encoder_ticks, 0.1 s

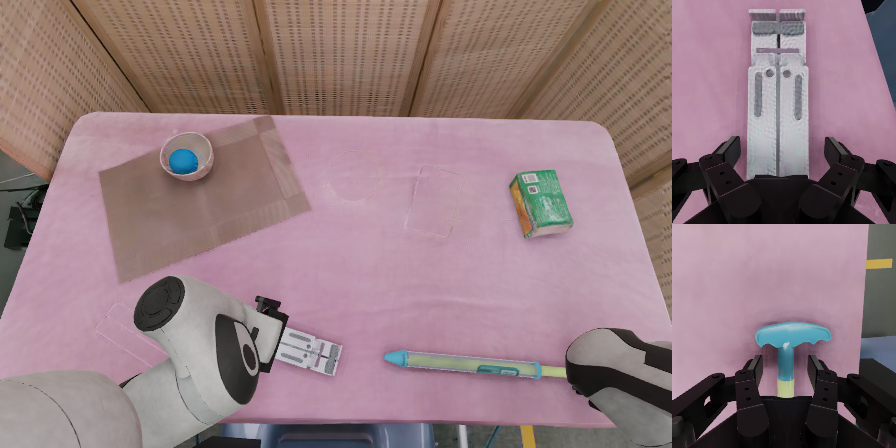R joints -15 8 -21 -159 10 167 1, 293 -484 29, -1 0 -100, -100 2 1, 47. L joints -15 5 -9 -162 -56 163 89, 311 119 27, -6 -25 -97, -97 23 0, 85. Camera 275 -8 762, 37 2 -93, 7 -100 1
1880,2144,1809,234,2165,3944,2054,47,1877,2109,1950,201,1413,3905,3062,85

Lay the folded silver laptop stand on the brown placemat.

1882,2144,1808,234,2165,3944,2055,47,1878,2123,1951,213,1413,3904,3065,85
